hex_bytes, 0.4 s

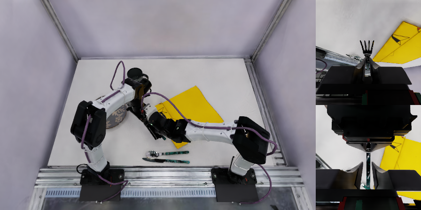R -40 872 377, -51 69 51, 70 -1 72, 29. L -75 870 417, 8 99 -7, 71 0 71, 12. Camera 956, -2 86 51, 100 2 0

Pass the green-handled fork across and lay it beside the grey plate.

7788156118CC7976F7AB49EA7C97D18057FD83AFFF
